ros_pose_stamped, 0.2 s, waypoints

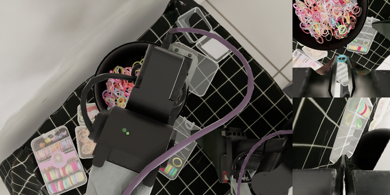R 109 -38 16, 57 58 -58, 38 45 81, 0. L 187 24 138, 15 -28 -95, -91 -42 -2, 19. Camera 138 68 792, 13 -11 -99, -68 -73 -1
right_pose: {position: {x: 0.1091, y: -0.0376, z: 0.0156}, orientation: {x: 0.317, y: 0.832, z: 0.419, w: 0.180}}
right_gripper: {position: 0.0000}
left_pose: {position: {x: 0.1871, y: 0.0239, z: 0.1376}, orientation: {x: 0.830, y: -0.534, z: 0.142, w: 0.080}}
left_gripper: {position: 0.0185}

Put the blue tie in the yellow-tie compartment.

right_pose: {position: {x: 0.1064, y: -0.0375, z: 0.0107}, orientation: {x: 0.314, y: 0.837, z: 0.413, w: 0.174}}
left_pose: {position: {x: 0.1589, y: 0.0069, z: 0.1382}, orientation: {x: 0.789, y: -0.561, z: 0.222, w: 0.113}}
left_gripper: {position: 0.0049}
